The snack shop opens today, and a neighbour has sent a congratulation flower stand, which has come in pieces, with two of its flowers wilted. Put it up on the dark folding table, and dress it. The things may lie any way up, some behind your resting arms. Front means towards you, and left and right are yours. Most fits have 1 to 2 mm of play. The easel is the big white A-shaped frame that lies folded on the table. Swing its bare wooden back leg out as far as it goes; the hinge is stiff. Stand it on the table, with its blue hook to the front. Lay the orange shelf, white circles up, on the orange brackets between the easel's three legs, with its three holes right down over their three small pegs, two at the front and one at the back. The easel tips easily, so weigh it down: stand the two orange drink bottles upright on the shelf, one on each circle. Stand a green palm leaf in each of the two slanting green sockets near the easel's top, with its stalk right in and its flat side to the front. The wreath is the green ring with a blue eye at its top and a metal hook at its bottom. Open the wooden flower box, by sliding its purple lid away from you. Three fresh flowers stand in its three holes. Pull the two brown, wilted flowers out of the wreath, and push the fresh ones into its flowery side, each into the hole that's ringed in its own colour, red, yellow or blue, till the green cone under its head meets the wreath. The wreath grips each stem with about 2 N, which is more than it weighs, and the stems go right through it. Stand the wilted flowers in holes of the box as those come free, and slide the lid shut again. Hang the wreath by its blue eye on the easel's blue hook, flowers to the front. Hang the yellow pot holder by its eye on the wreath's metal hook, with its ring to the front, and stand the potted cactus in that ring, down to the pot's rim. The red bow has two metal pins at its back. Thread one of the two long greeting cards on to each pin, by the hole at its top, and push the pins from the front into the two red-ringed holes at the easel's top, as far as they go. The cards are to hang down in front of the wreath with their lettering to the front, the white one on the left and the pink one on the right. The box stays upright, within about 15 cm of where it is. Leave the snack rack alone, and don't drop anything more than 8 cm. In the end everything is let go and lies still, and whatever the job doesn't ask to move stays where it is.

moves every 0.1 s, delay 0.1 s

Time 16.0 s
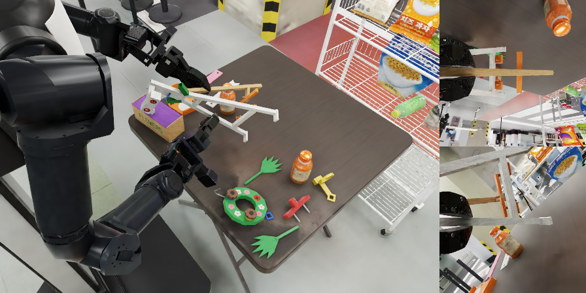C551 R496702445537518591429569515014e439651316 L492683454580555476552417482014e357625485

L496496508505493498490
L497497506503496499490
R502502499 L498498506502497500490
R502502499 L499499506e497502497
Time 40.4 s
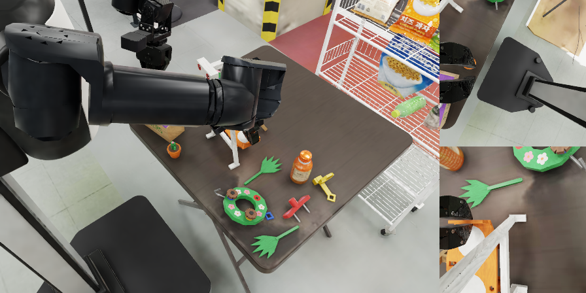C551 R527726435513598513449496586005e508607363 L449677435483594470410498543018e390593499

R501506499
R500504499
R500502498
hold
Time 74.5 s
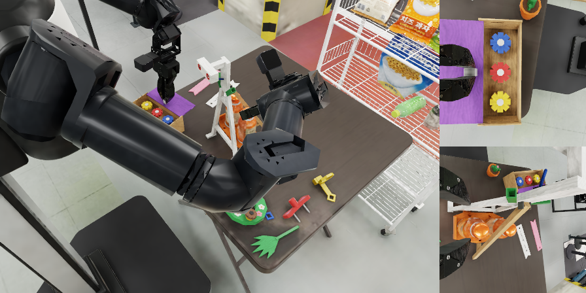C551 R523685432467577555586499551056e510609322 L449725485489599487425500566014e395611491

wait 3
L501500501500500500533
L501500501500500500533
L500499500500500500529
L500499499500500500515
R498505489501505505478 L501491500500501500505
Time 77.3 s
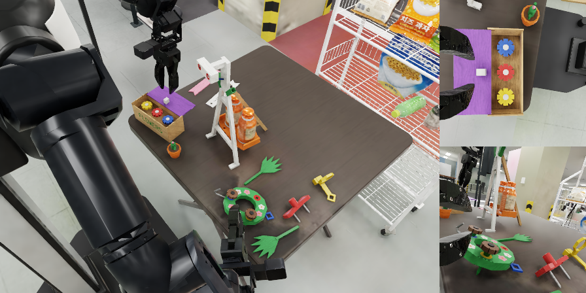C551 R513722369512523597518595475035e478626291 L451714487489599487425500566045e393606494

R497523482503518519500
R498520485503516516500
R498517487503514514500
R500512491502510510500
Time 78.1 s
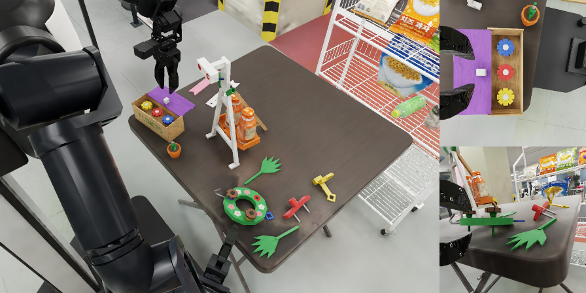C551 R511733360534525590477596482035e470634295 L451714487489599487425500566045e393606494

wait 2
R504502509
R508505518500499499500
R509505522
R509505519
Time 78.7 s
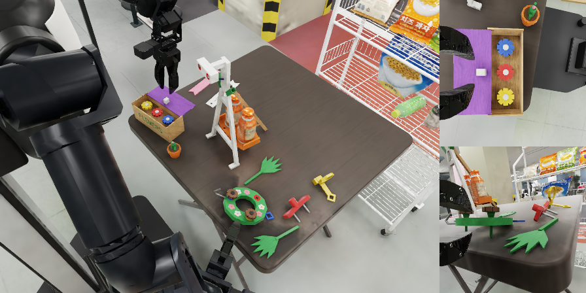C551 R513734365534524591478596482035e471636298 L451714487489599487425500566045e393606494

R506505516
R505504514
R504503512
R504503510
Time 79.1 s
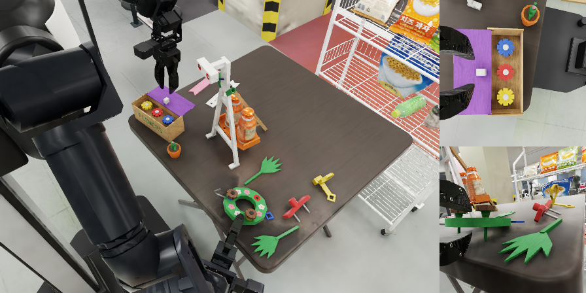C551 R516736371534524591478596482035e472638302 L451714487489599487425500566045e393606494

R502502506500499500466
R501502503500499500466
R500501500500500500474
R499501501500500500485
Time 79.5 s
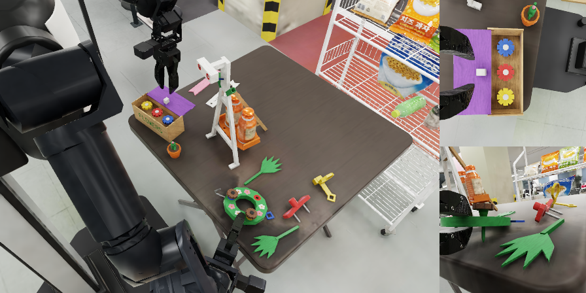C551 R517736373534524591478596482016e472639304 L451714487489599487425500566045e393606494

R499500500500500500485
R499500500500500500485
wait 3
R500486501 L496501495502493499500
R499472501 L492503491504487498500
R486467517501499497490 L485506482504482498500
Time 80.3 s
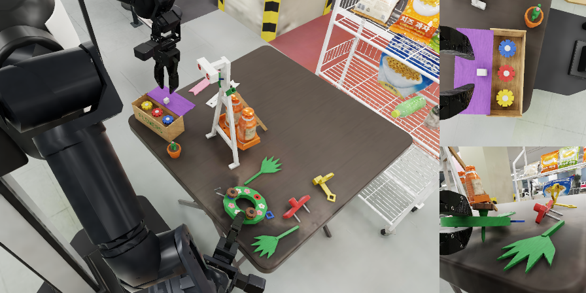C551 R517734373534525590478596481016e472637300 L450715487491599489420499560045e389606495

R470471535501499494490 L484506478505479497500
R458473548502499493490 L482506476506478496500
R457475549501499492490 L483506477506479496500
R457475550501500492490 L486512480504484498500
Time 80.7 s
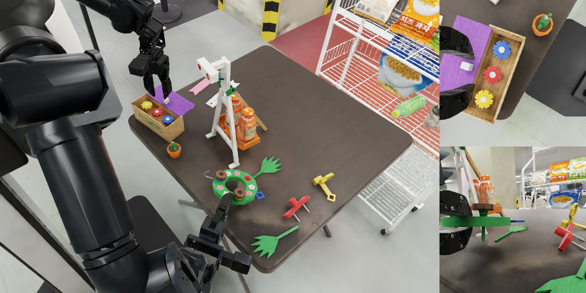C551 R506723386536523591488597480016e468632291 L444717481498600497405499532045e373609496

R456476550501500492490e469514502 L490518485503489499500
R456477550501500492490e466517506 L496519493502494499500
R460477548501501491490 L499518494
R462477547501500491490 L501510500
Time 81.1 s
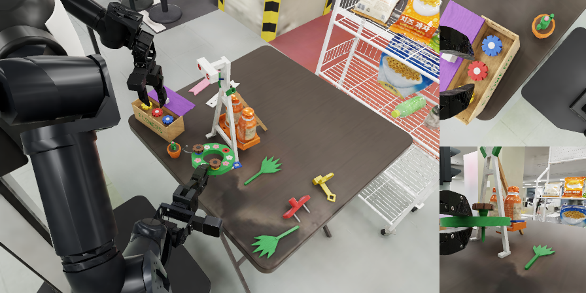C551 R489714406538518591502598479016e457637292 L441723476500600500402500519045e369612494

R460479546500499492490 L500504501
R467481539500500493490
R473483534501500494490e476513517
R481489524501500496490
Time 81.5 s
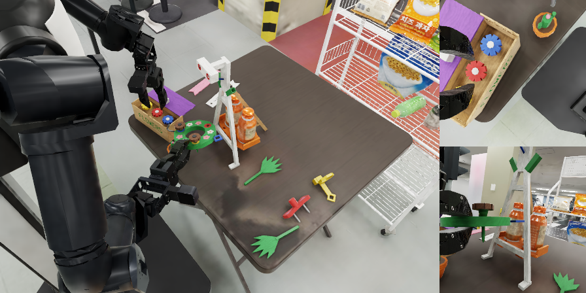C551 R475706423539514591513597479016e448643299 L441725476500600500402500518045e370613494

R488495515500500498490
R494499506
R497499503
hold
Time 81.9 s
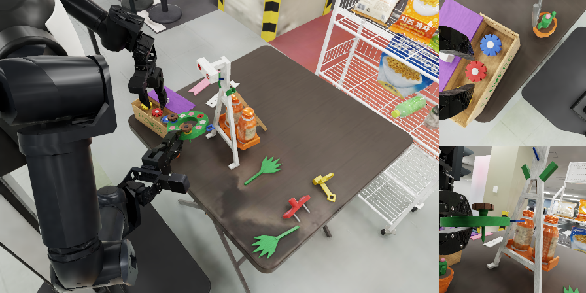C551 R470704428540513591516597479016e443645302 L441725476500600500402500519045e370614494

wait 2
L501504501
L501508502
L500506501
L499506500
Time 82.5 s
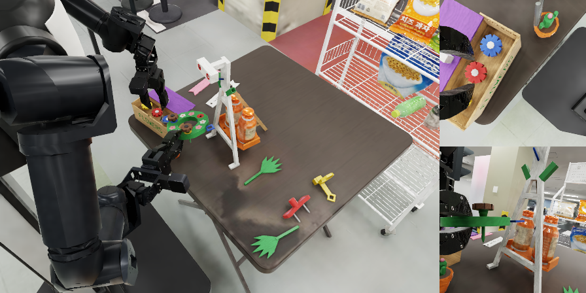C551 R470704428540513591516597479016e443645302 L442727476500600500402500519045e371614493

L500507500
L499509500
L499508500
L499508499
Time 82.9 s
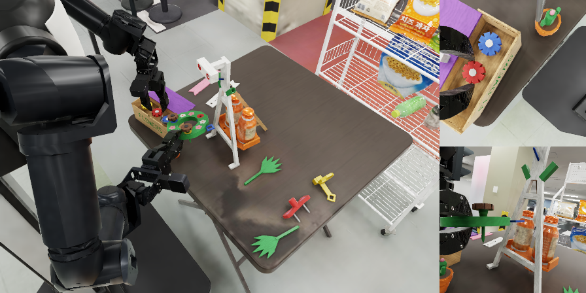C551 R470704428540513591516597479016e443645303 L442730477500600500402500519045e372615493

L499508499
L499505499
L499502500
L500501500500501500460
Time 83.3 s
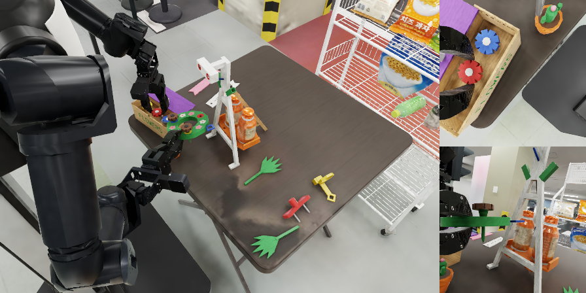C551 R470704428540513591516597480016e443645303 L441732476500600500402500519045e372616492

L500501500500501500460
L500500500500500500461
L500500500500500500461
L500500500500500500461
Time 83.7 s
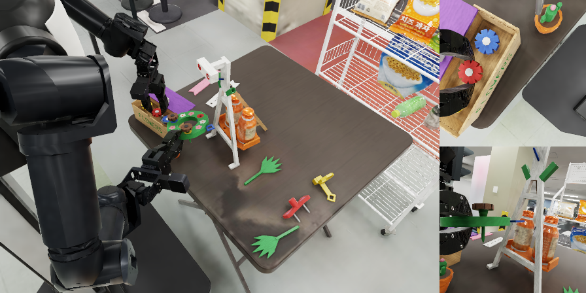C551 R470704428540513591516597480016e443645303 L441732476500600500402500519040e372616493

hold
L500485500
L500470500
L501457500
L501452500
L512452494498500498490
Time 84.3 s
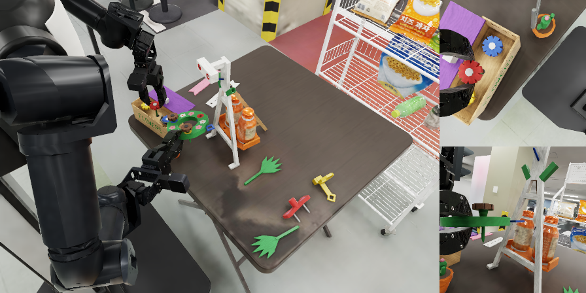C551 R470704428540513591516597480016e443645303 L441720476499600500402499519040e369612495

L523455488497500496490
L538459479495500494490
L546462473494500494490
L552462469493501494490
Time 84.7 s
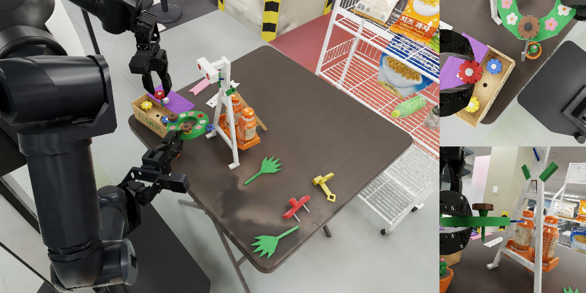C551 R470704428540513591516597480016e443645303 L451704470504600495402505519040e371608496

L552463469493501494490e528508495
L549466472494501494490e528509493
L547469471493501494490
L538481476494501496490
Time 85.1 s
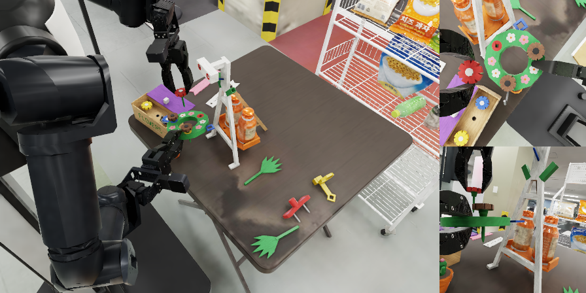C551 R470704428540513591516597480016e443645303 L471690457512598485403515520040e382610494

L532490481495501497490
L517505489498501498490
L508513495
L500511499
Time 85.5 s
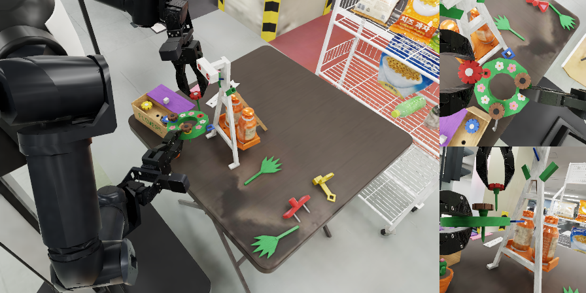C551 R470704428540513591516597480016e443645303 L482688450516597480404520521040e391612492

L499504498
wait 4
L500500500
L501501499500500501490
L501504499
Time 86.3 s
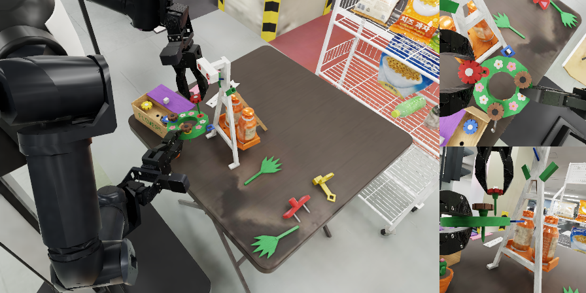C551 R470704428540513591516597480016e443645303 L482690450516597480404520521040e391613491

L501506499
L500506499
L500506498
L500507498
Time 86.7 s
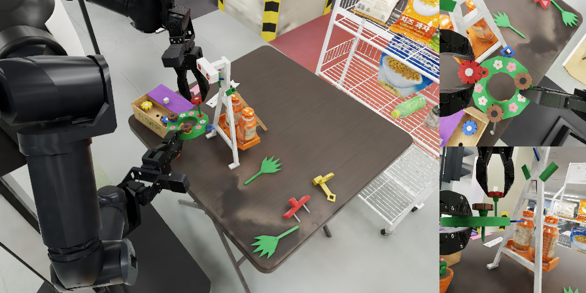C551 R470704428540513591516597480016e443645303 L483691449515597480404519521040e392613491

L500507499
L500507498
L500507498
L500507499
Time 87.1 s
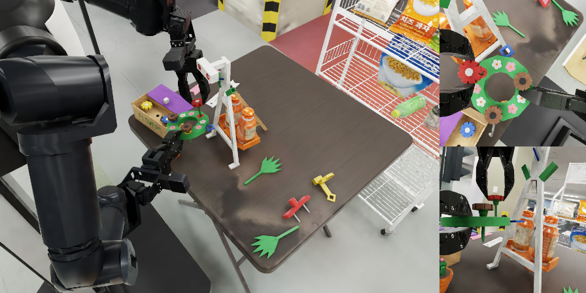C551 R470704428540513591516597479016e444645303 L483694449515597480404519521040e393614490

L500507499
L500508499
L500508500
L500507500
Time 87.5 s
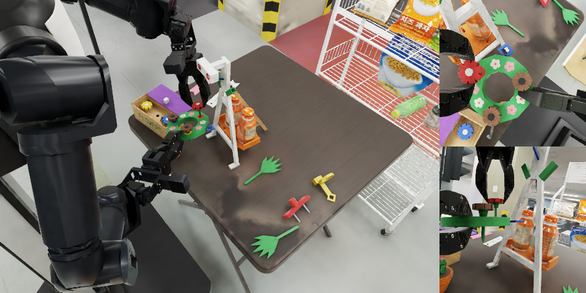C551 R470705428540513591516596479016e444645303 L483696448515597480404519521040e393615489

L500508499
L500507499
L500507500
L501508499
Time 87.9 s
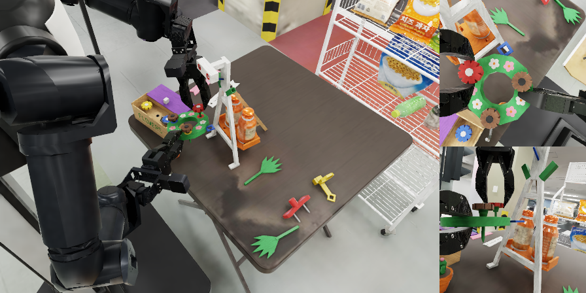C551 R470705428540513591516596479016e444645303 L484698447515597480404519521040e394616488

L501508499
L500507499
L500508499
L500507500
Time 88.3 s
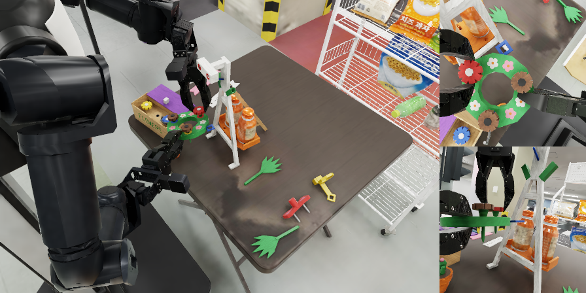C551 R470704428540513591516596479016e444645303 L484701447515597480404519521040e394617488

L500504500
hold
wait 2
L499501501500500500514
L499500501500500500514
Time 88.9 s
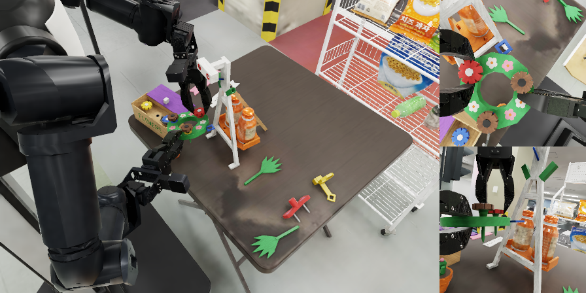C551 R470704428540513591516596479016e444645303 L484702447515597480404519521040e395617487

L499500501500500500512
R501502499 L499500501500500500507
R501502499 L497488503
R501502499 L495476505
